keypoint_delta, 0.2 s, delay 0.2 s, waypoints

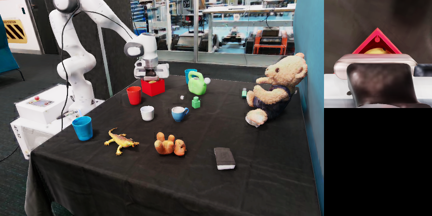R -88 482 1251, 0 100 0, -99 0 13, 72. Camera 542, -3 46 89, 100 7 0

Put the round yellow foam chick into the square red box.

R502480499497500502506501502
